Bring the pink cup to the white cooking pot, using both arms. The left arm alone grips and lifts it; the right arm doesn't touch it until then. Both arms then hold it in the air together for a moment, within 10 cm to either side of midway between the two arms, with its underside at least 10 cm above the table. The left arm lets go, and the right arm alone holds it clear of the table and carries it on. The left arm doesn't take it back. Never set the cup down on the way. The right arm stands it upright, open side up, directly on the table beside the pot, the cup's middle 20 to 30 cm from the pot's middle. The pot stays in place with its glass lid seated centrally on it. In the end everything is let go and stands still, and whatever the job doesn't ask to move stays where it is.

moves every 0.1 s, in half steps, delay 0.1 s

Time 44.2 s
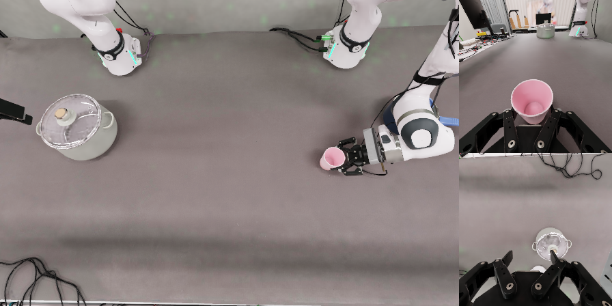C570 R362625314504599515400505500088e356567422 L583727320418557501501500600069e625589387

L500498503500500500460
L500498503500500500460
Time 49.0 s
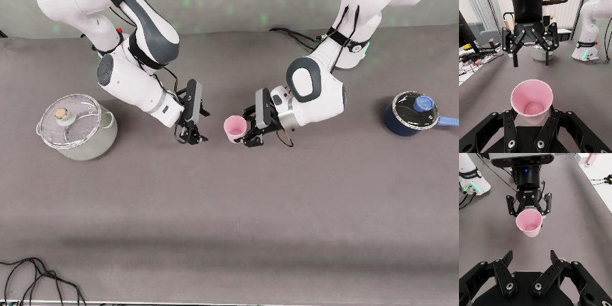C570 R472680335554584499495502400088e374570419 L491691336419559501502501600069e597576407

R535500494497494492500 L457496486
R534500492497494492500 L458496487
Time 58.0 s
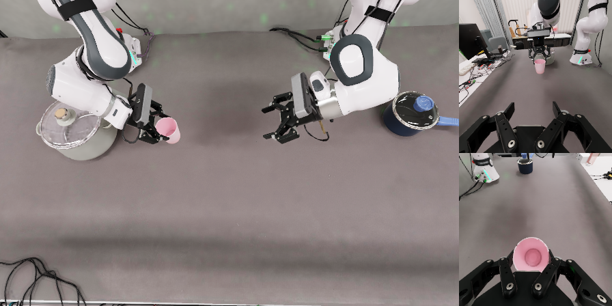C570 R435688339557582501500501400076e365565429 L513671332418557499500502600088e608567422

R400514534 L509496511
R417508530 L506496508
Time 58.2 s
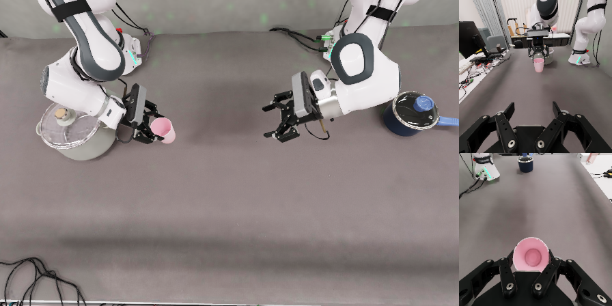C570 R429689340557582501500500400076e364565430 L513670334418557500501501600088e608566423

R417514530 L502500504
R418520532
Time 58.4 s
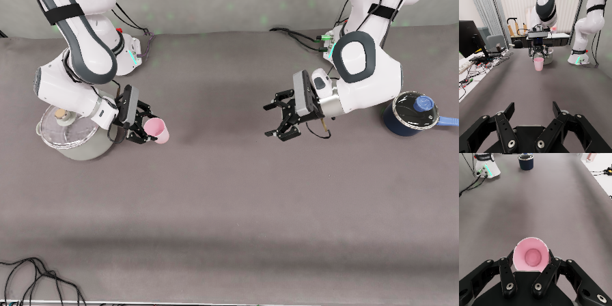C570 R423691341557582501500501400076e363565431 L514670334418558501501500600088e608566424

R411528534
R427520531 L497502497
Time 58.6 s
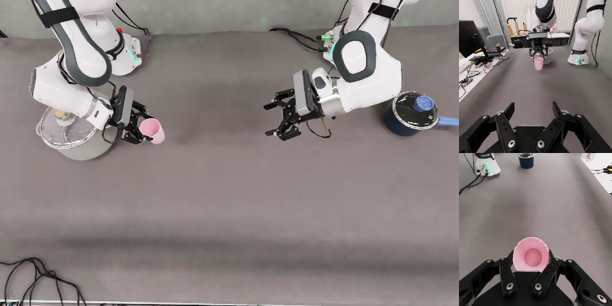C570 R418694341557582501500500400076e362565431 L514670335418558501501500600088e608566424

R431530530 L497502497
R435540528 L497502497
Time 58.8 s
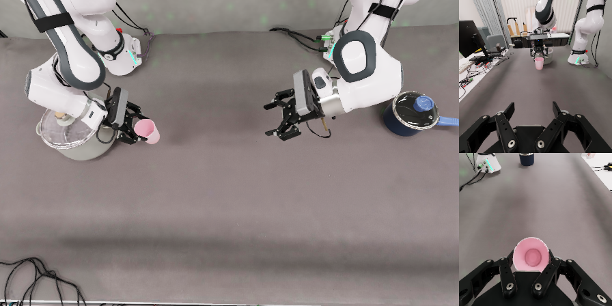C570 R413696343557582500500500400076e361565430 L514670335418558501501500600088e608566424

R429554528 L497502497
R443548525 L497502497
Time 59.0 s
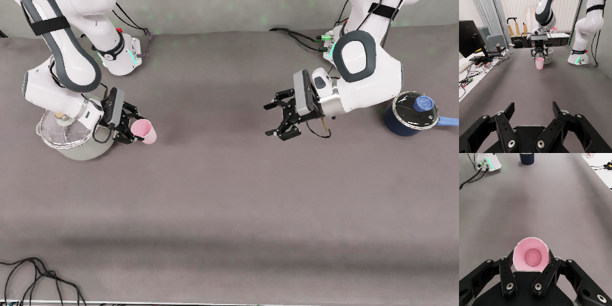C570 R409699344557582500500500400076e360565430 L514670335418558501501500600088e608566424

R454562518 L497502497
R468566512 L497502497
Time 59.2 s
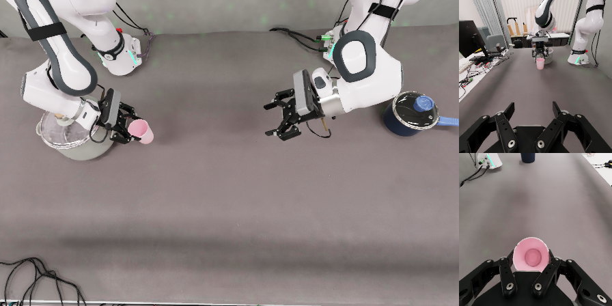C570 R405702345558582500500500400076e360565428 L514670335418558501501500600088e608566424

R474570509 L497502497
R475568510 L497502497
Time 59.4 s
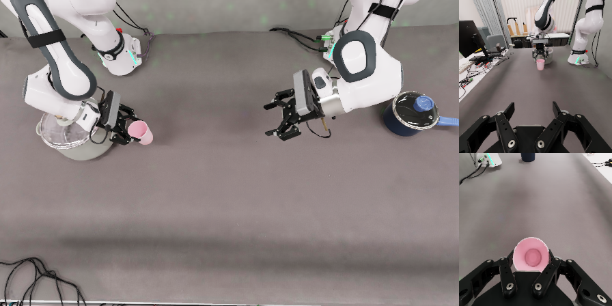C570 R403705346558581500500500400076e360566426 L514670335418558501501500600088e608566424

R476560506 L497502497
R479542503 L497502497
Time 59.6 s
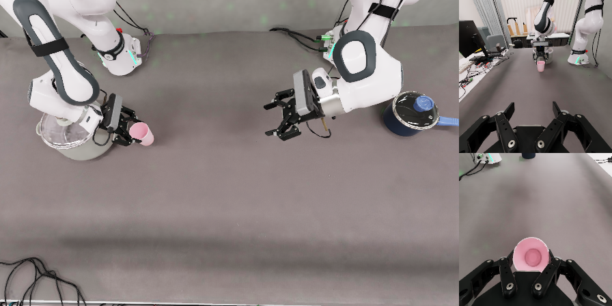C570 R402711347558582501501500400076e360567422 L514670335418558501501500600088e608566424

R483532498 L497502497
R487526497 L497502497
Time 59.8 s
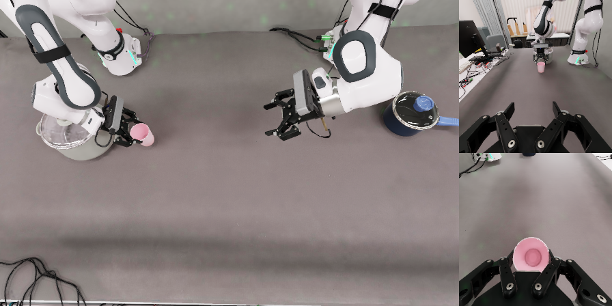C570 R401714347557582501501501400076e360568419 L514670335418558501501500600088e608566424

R488524495 L498502496
R490524496 L498502496
